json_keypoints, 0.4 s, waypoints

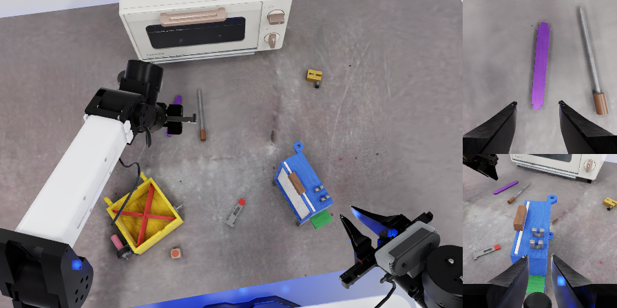R 226 -197 191, 79 38 -48, 43 -90 0, 21. L 504 116 67, 36 -13 -93, -21 -98 5, 38. Camera 153 10 764, 34 -4 -94, -14 -99 0
{"right": {"points": [131.2, -242.5, 248.6, 216.9, -178.5, 190.6, 234.6, -215.2, 190.5]}, "left": {"points": [460.6, 131.1, 178.4, 497.5, 87.6, 68.9, 509.6, 144.3, 65.9]}}

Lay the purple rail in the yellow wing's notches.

{"right": {"points": [131.3, -242.5, 248.6, 217.1, -178.8, 190.5, 234.6, -214.8, 190.5]}, "left": {"points": [484.8, 117.9, 131.1, 532.8, 72.6, 26.7, 550.2, 127.8, 26.8]}}
